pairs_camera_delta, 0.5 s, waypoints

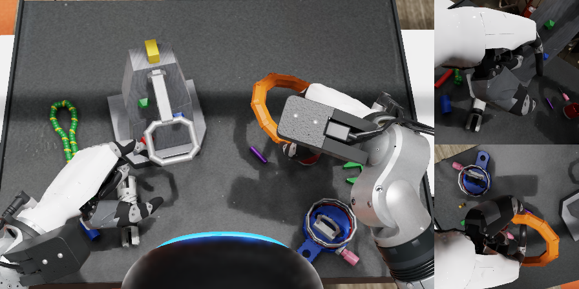R 86 -10 800, -60 35 72, 14 -84 53, 16, tips 5 85 181, -5 119 178, -14 82 116, -32 84 115, -51 89 116. L -77 47 780, 89 5 45, 3 98 -18, 38, tips -3 -70 185, -12 -126 180, -21 -81 116, -38 -83 114, -56 -87 113. Camera 861, 3 -42 -91

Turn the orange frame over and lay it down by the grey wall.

R: position x=-3 y=+27 z=-68 rotation rx=-4.9 ry=-29.7 rz=+19.8 grip=-16 thumb thumb_x=+0 thumb_y=+0 thumb_z=+0 index index_x=+0 index_y=+0 index_z=+0 middle middle_x=+0 middle_y=+0 middle_z=+0 | L: position x=+0 y=+0 z=+0 rotation rx=+0.0 ry=+0.0 rz=+0.0 grip=+6 thumb thumb_x=+0 thumb_y=+0 thumb_z=+0 index index_x=+0 index_y=+1 index_z=+0
